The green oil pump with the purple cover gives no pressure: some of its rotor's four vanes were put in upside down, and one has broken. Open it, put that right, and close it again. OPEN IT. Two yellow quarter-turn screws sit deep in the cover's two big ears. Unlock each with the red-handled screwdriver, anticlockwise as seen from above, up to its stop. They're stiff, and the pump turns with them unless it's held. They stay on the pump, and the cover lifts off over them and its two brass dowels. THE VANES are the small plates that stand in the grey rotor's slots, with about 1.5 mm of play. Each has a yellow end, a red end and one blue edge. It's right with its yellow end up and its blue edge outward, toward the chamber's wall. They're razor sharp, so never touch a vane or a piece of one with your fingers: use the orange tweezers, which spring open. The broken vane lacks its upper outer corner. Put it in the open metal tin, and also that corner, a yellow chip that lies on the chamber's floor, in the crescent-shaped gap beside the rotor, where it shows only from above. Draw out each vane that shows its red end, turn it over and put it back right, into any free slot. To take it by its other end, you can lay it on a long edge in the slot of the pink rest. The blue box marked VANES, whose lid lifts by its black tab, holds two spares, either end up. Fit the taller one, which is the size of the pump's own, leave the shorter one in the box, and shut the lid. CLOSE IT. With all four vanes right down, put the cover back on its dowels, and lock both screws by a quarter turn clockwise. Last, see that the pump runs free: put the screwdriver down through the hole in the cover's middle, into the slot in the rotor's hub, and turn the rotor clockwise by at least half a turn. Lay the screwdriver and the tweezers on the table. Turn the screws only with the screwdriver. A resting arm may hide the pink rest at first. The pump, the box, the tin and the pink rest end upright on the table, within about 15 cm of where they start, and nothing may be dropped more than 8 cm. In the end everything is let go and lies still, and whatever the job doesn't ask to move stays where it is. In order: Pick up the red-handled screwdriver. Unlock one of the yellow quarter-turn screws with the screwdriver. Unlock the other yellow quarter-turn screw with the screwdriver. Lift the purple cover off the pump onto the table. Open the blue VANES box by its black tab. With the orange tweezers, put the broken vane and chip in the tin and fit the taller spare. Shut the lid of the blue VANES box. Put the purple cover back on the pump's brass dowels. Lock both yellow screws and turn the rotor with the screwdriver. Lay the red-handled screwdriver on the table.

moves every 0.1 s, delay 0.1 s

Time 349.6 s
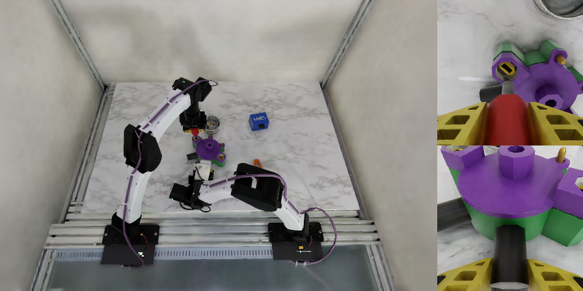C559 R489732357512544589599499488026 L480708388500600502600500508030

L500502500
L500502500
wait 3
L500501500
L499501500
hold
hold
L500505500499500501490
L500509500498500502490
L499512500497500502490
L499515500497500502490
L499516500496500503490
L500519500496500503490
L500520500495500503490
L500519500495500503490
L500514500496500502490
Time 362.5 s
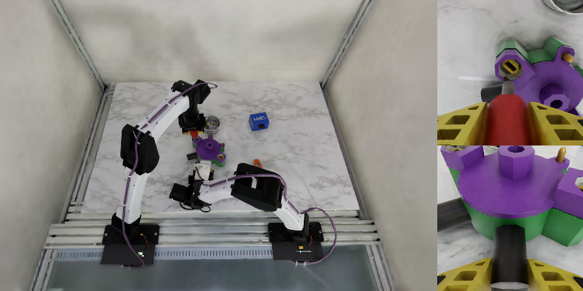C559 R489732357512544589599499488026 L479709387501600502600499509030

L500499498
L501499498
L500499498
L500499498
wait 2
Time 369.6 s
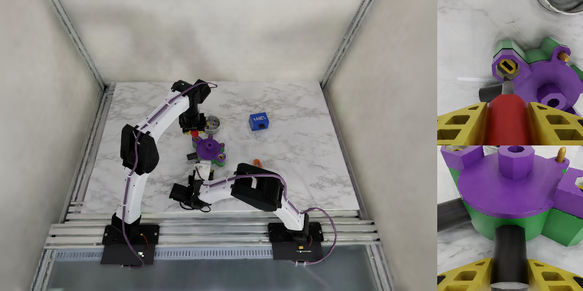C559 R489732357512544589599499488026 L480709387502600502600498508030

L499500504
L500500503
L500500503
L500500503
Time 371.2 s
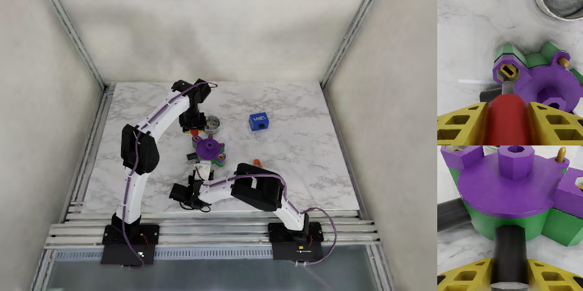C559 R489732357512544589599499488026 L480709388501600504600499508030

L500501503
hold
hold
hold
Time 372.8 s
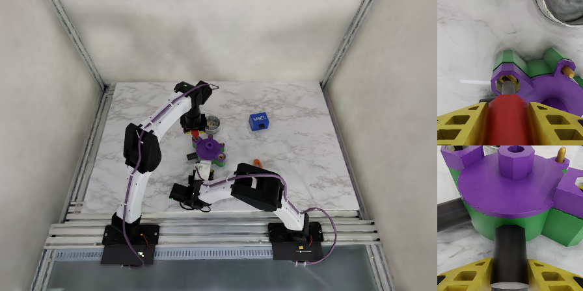C559 R489732357512544589599499488026 L480713389499600503600501508030

L500505499
L499504499
L500504499
L500503499
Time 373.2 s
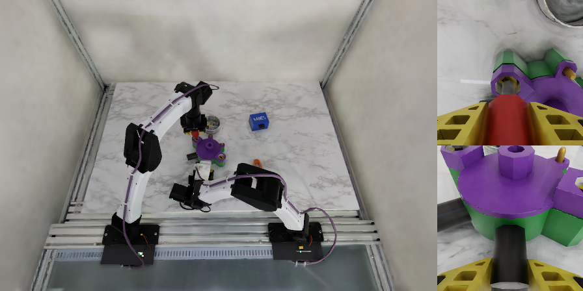C559 R489732357512544589599499488026 L480714389499600503600501508030

L500503499
L500503499
L500503499
L500503499
L500503499
L500503499
L500503499
L500503499
L499503499
L499503499
L499503499
L499503498
L499503498
L499502498
L499502498498519501490
L499503498498537502490
L499502499499553503490
L500502499499561503490
L499502499499567503490
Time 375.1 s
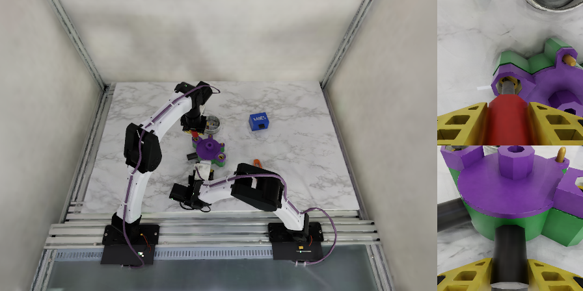C559 R489732357512544589599499488026 L480714389499600503596502471030

L499502499499569503490
L499502499499571504490
L498502499498571504490
L498502500498571504490
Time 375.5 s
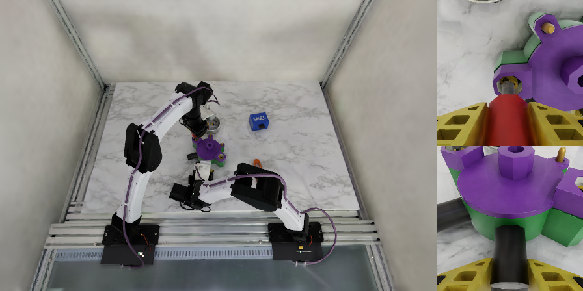C559 R489732357512544589599499488026 L480714388499600504559504420030

L498502500499572504490
L498502500499572504490
L497502501499572503490
L497502501499553503490
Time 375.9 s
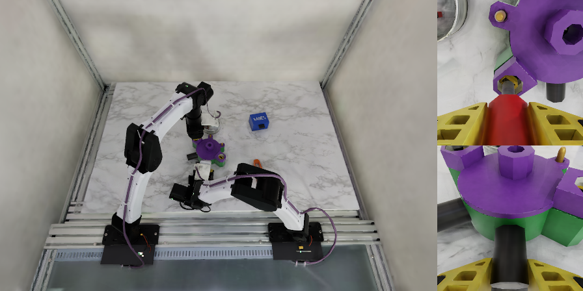C559 R489732357512544589599499488026 L480714388499600504498504400030

L497502501499534502490
L498502501499513501490
L497502501500499500490
L498502501500488500490
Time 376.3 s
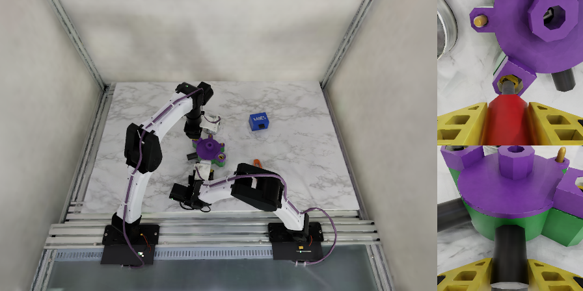C559 R489732357512544589599499488026 L480714388499600504488504401030

L498502501500479500490
L497502501499483500490
L497502501499488500490
L497497501499492500490
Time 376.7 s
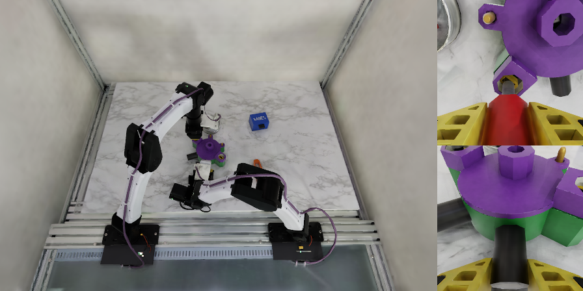C559 R489732357512544589599499488026 L480714388499600504501504400030

L498491500499494500490
L498486500499495500490
L498482499500496500490
L498479499501496499490
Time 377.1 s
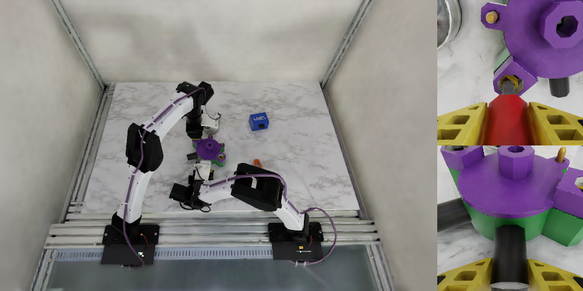C559 R489732357512544589599499488026 L480714388498600502503502400030

L497477499502496498490
L497474499503496498490
L498473499504496497490
L498473499504497497490
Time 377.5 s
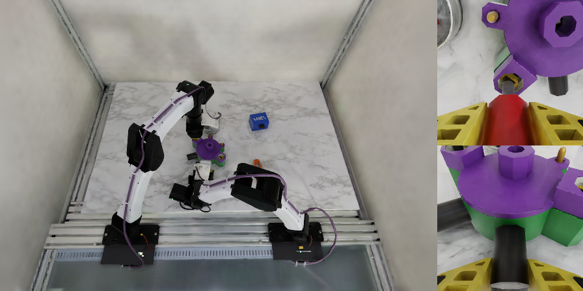C559 R489732357512544589599499488026 L480713388498600502503502400030

L498474499504497497490
L498474499504497497490
L498474499504497497490
L498474499504497497490
L498474499504497497490
L498475499503497497490
L498477498503498497490
L498482496502499498490
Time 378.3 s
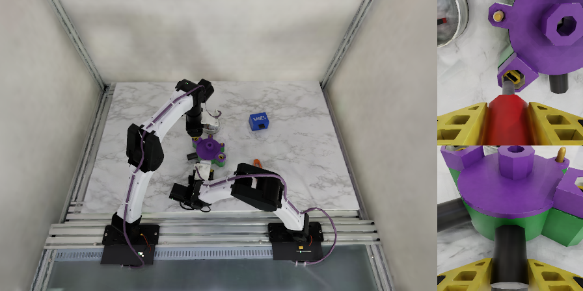C559 R489732357512544589599499488026 L480709389499600505505505400030

L499491496
L499499498
L500506500
L500507500
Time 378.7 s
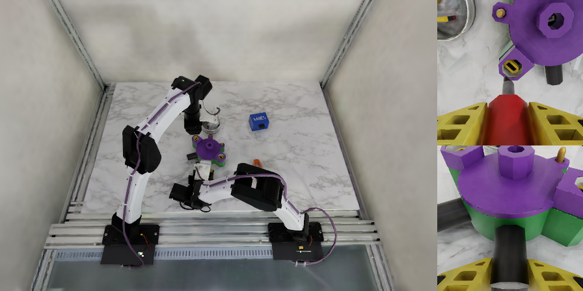C559 R489732357512544589599499488026 L479705388500600507506507400030

L501506501
L501506501
L501506501
L501506501
L501506501
L501506501
L501506501
L501506501
L501505501
L501505501
L501504501
hold
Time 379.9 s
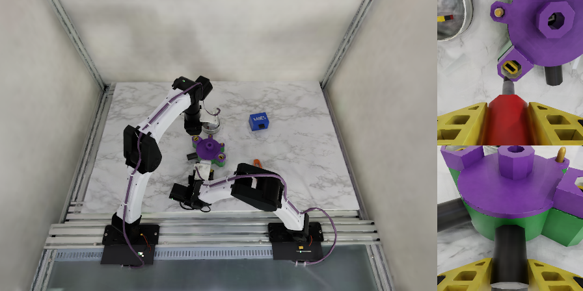C559 R489732357512544589599499488026 L479706388500600506506506400030

hold
L501500500500483498490
L501500500500465497490
L501500500500451496490
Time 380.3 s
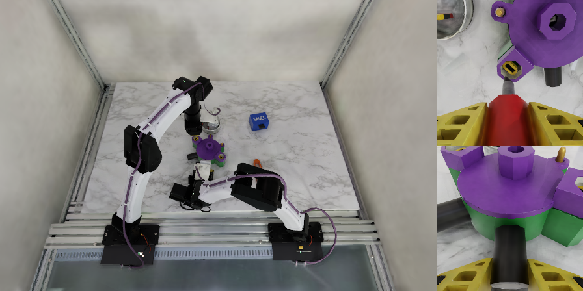C559 R489732357512544589599499488026 L480706388499600506516506402030

L501500500500443496490
L501500500500439496490
L501500500499438495490
L500500501499437495490
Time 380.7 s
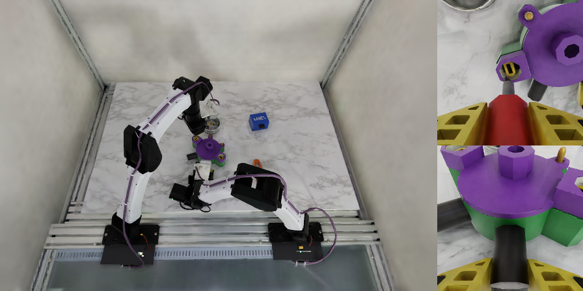C559 R489732357512544589599499488026 L480706388499600506565505424030

L500500501499436495490
L504497499500452496490
L507493497501467496490
L519491490501476496490
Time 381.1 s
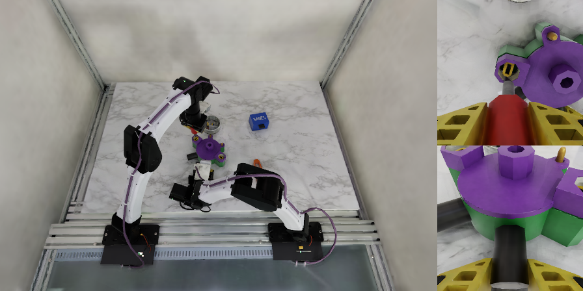C559 R489732357512544589599499488026 L480706388499600505593503464030

L531490484502479495490
L536489481502482495490
L539489477501482494490
L537488477501480494490
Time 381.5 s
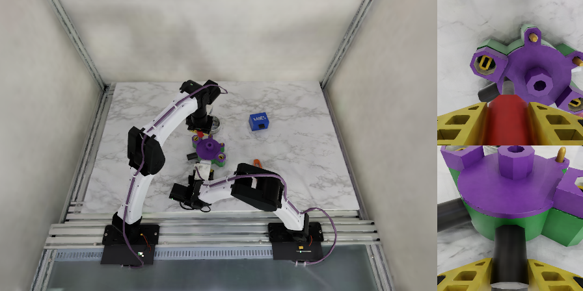C559 R489732357512544589599499488026 L489706383500600505598501480030

L533489478501479494490
L533490475500480495490
L530491474500481495490
L526491477500482495490
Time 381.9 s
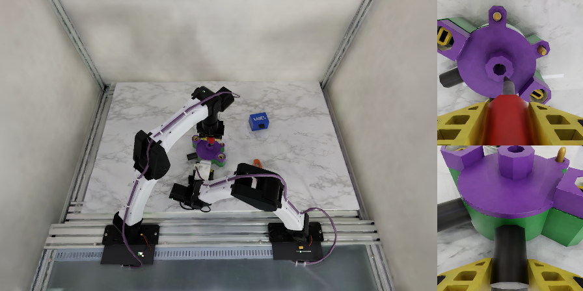C559 R489732357512544589599499488026 L499706375501600504600499496030

L521491480500484495490
L513491488500488496490
L508496492500491498490
L505500494499494499490
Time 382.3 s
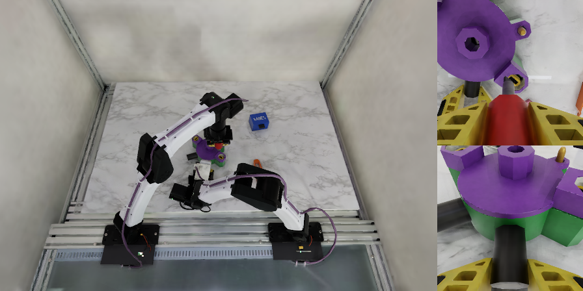C559 R489732357512544589599499488026 L504706370503600504600497508030

L505502494499496500490
L505505494
L506508493498499501490
L505510494498500502490
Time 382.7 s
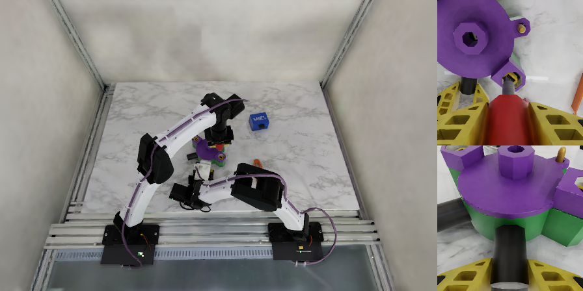C559 R489732357512544589599499488026 L505706370502600503599497510030

L505511494497500502490
L505509494
L504504495
L503500496
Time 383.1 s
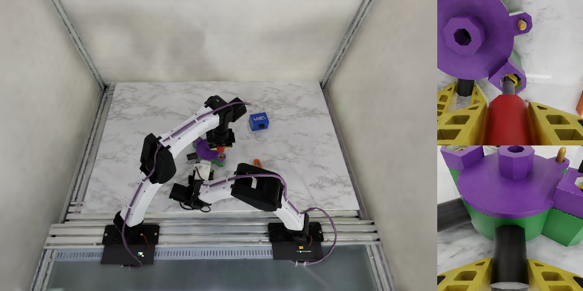C559 R489732357512544589599499488026 L506709369500600501600500510030

L502500496
L502500496
L502500497
L501499498
hold
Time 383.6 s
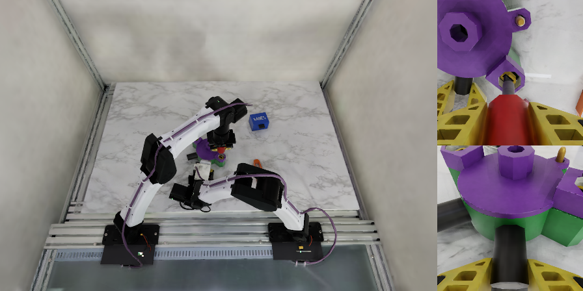C559 R489732357512544589599499488026 L507710368500600500599500510030

hold
hold
L500499499
L500500497498500500490
L501499497
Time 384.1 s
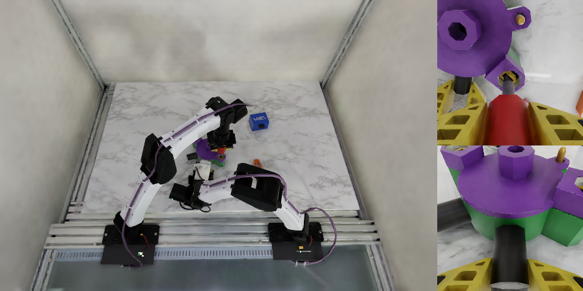C559 R489732357512544589599499488026 L507710368500600500599500510030

L501499498
L500498499
hold
hold
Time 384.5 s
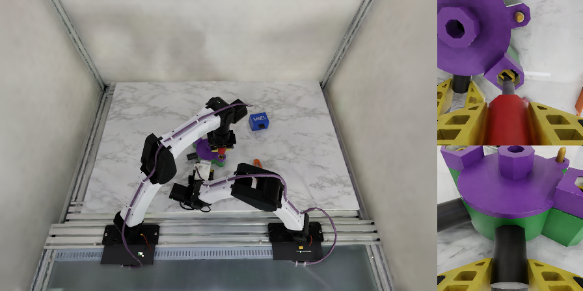C559 R489732357512544589599499488026 L507710367501600499599499510030

hold
hold
L498501498
L498502498
L498503498
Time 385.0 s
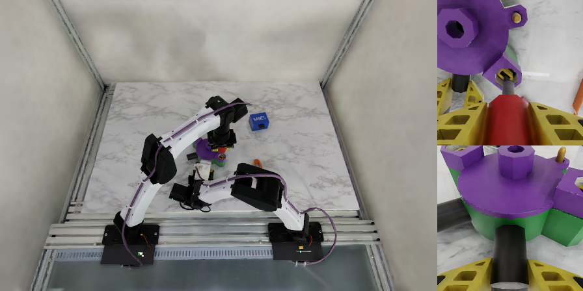C559 R489732357512544589599499488026 L507709367501600499599499510030

L499502499
hold
hold
hold
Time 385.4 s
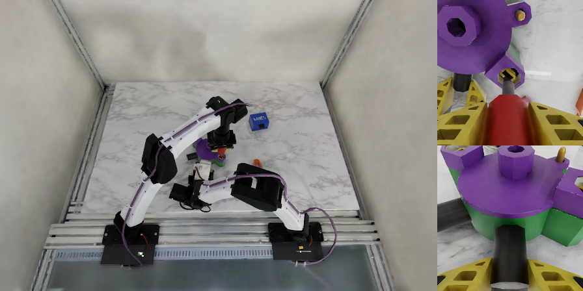C559 R489732357512544589599499488026 L507710367500600498599500510030

hold
hold
L500500501
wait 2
L500503501
L500506501499500501490
L500510501
L500512501498500502490
L500510500
L500510500
L500509501499500502490
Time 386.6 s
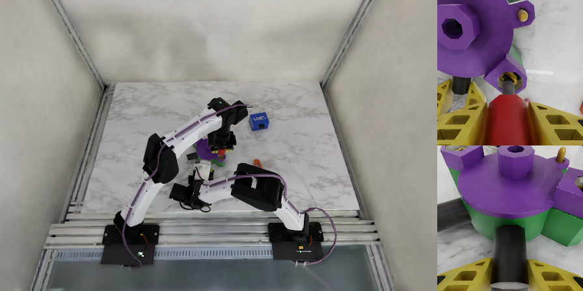C559 R489732357512544589599499488026 L507713367498600497599502510030

L500508501
L500508501
L499504500
L500504500
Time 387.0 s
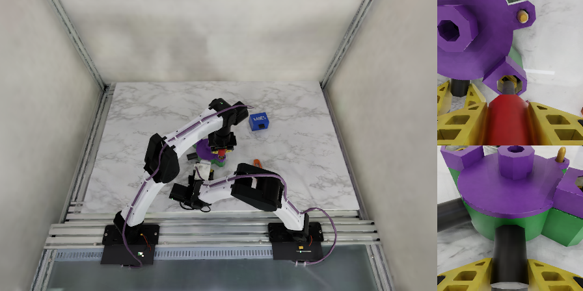C559 R489732357512544589599499488026 L507714367498600496599503510030

L500504500
L499504500
L500504500
L500504500
L500504500
L500504500
L500504500
L500503500
L500503500
L500503500
L500504499
L500505500
L500505499
L500505499
L500505500499519500490
L500505499499538499490
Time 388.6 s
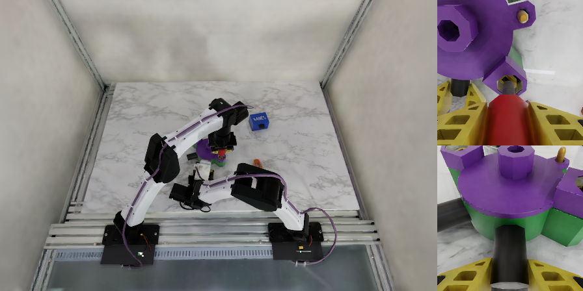C559 R489732357512544589599499488026 L507714367498600496600503509030

L500505500498554499490
L500505500498563499490
L499505500499569499490
L499505500499572499490
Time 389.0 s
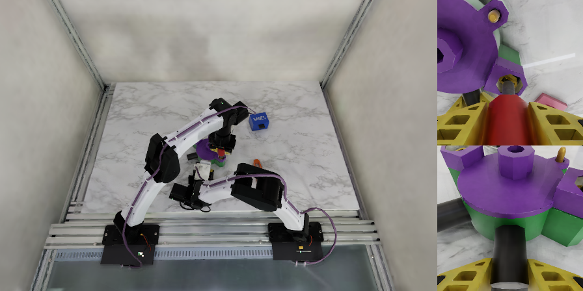C559 R489732357512544589599499488026 L507714367498600496592501461030

L499505500499573498490
L498505500499574498490
L498505500499574499490
L498505501499574499490
